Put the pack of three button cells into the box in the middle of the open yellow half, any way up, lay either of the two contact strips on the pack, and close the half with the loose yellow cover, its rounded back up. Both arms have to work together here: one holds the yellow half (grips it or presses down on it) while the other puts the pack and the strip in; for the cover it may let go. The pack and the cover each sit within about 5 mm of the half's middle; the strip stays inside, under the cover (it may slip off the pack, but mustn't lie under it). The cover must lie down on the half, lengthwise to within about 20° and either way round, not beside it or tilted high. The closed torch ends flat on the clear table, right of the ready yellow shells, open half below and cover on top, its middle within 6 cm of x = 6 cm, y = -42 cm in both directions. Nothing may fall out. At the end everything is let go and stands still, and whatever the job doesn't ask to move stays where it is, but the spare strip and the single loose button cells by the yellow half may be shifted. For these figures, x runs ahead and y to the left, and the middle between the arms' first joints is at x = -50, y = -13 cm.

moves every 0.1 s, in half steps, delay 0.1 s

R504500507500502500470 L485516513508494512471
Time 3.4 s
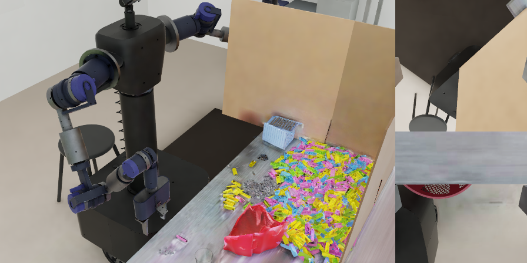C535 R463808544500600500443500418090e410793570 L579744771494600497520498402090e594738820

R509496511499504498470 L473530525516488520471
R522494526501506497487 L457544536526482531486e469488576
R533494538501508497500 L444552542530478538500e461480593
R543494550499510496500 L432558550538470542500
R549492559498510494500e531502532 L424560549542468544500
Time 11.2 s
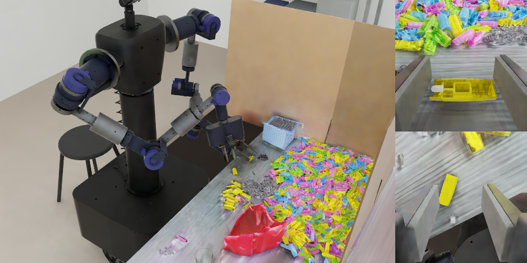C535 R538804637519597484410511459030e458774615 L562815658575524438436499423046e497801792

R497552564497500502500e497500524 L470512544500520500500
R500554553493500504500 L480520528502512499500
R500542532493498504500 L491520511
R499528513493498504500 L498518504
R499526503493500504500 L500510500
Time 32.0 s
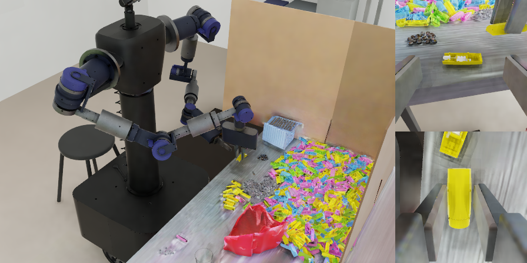C535 R550814657508599515587501450020e466764615 L546815675567525430428500430060e493796818

R516500542503542498500
R509500528502524499500
R508508516498510501500
R509516511495502503500
R506510506
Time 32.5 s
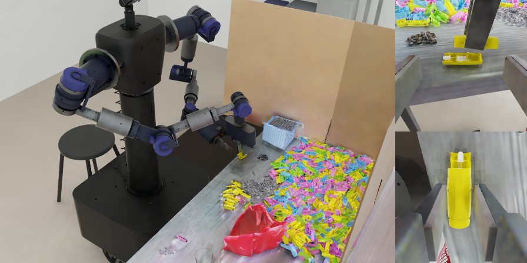C535 R553816665512598513569501428020e466763623 L546815675567525430428500430060e493796818

R502500503
hold
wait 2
R504506502
R506512506498502501500
R505508504
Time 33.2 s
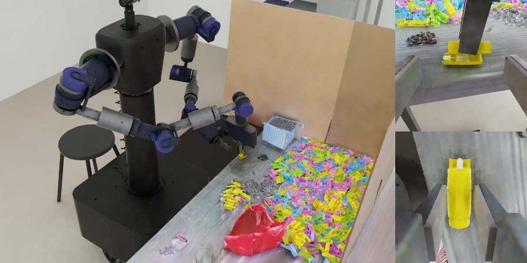C535 R554818666511599512569501428020e467761624 L546815675567525430428500430060e493796818

hold
hold
hold
R502504503498500501500
R506510508497500502500
R504506507
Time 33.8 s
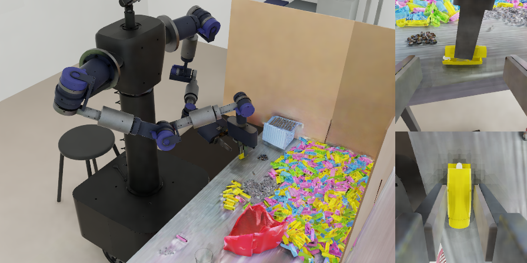C535 R555819667510599511569501427020e468759626 L546815675567525430428500430060e493796818

hold
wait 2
R501500497
R501500497498500501500
hold
hold
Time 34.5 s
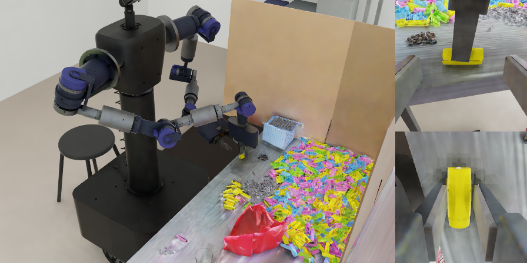C535 R555820667510599509569500427020e469757627 L546815675567525430428500430060e493796818

hold
hold
R500502500500500500514
R500500500500500500508
hold
hold
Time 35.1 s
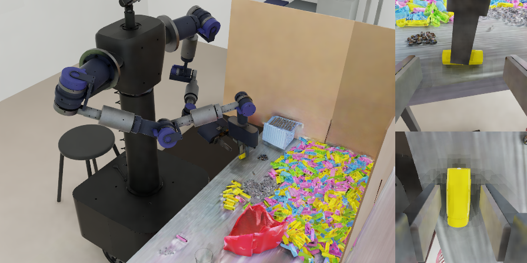C535 R555820667510599509569500427029e469757627 L546815675567525430428500430060e493796818

hold
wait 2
R500512500498500501500
R500522500497500502500
R500514500497500502485
R500502500498500501485
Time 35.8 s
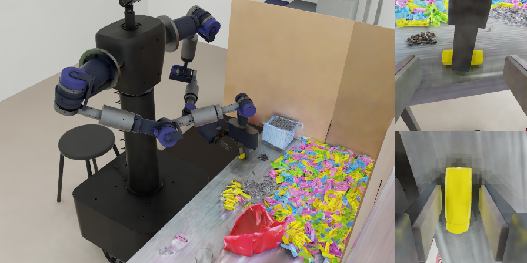C535 R555822667508599508569500427024e469757627 L546815675567525430428500430060e493796818

R501498502500500500493
R500500500500500500494
R500500500500500500494
R500500500500500500504
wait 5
R500488500
R500474500
R497458488
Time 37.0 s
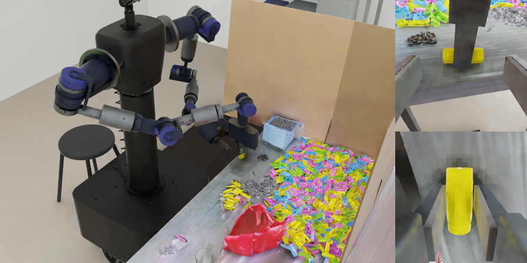C535 R555821667508599507569500427020e469757626 L546815675567525430428500430060e493796818

R493444478
R479462447
R468484420
R455500393
R449502378
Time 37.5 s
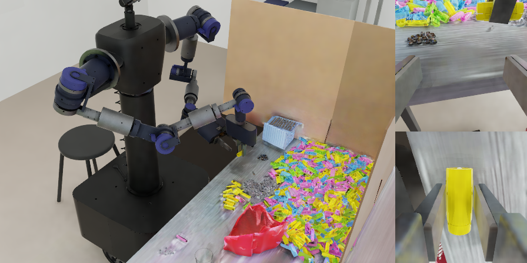C535 R549811652509599507569499428020e466763616 L546815675567525430428500430060e493796818

R447506371
R447504371
R447502371
R447504371
R447504371
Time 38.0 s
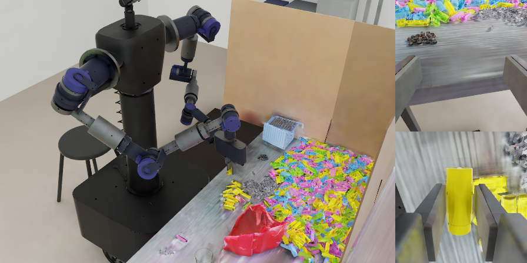C535 R537811622509599507569499428020e457774597 L546815675567525430428500430060e493796818

R447502371
R447502371
R447502371
R448502376
R449502378
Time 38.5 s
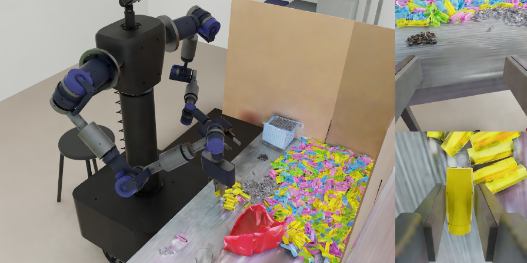C535 R522812586509599507569499428020e443780576 L546815675567525430428500430060e493796818

R457504396
R464508418
R480526453
R491542480
R494542492
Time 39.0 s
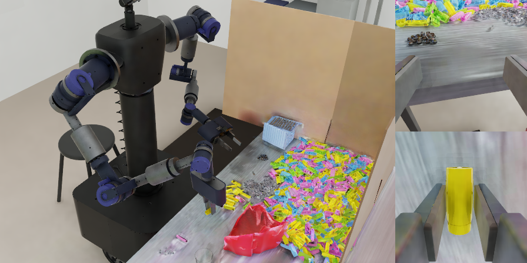C535 R515816568509599507568499427020e434781565 L546815675567525430428500430060e493796818

R496536498
R500524500
R500514500
R500506500
hold
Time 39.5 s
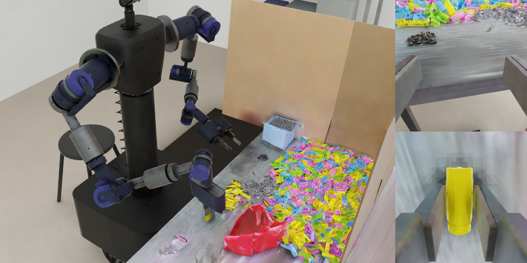C535 R515822568509599507568499427020e431783565 L546815675567525430428500430060e493796818

hold
hold
R500500500500500500514
R500500500500500500505
hold
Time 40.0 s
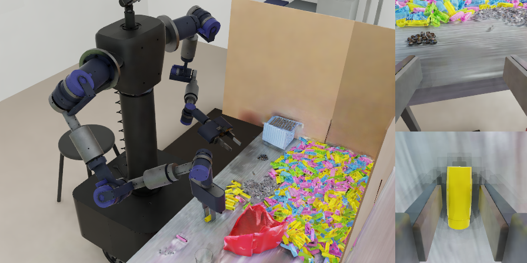C535 R515822568509599507569499427027e431783565 L546815675567525430428500430060e493796818

hold
hold
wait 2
R500490500
R500482500
R499472498500500500520
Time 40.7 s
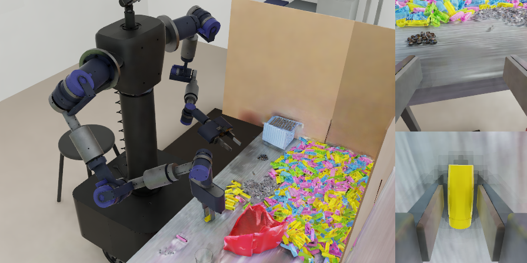C535 R514822568508599508569500427025e431783565 L546815675567525430428500430060e493796818

R498464497500500500520
R494452492500500500506
R491442489
R492454491
R496470493
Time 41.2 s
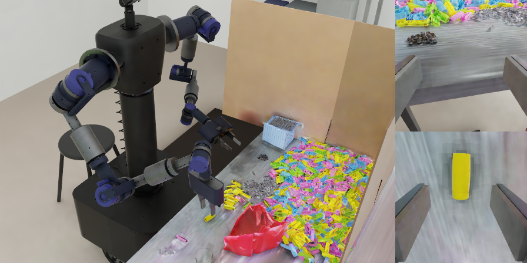C535 R512810566508599507569500428045e434780563 L546815675567525430428500430060e493796818

R498486497
R500496500
hold
hold
hold
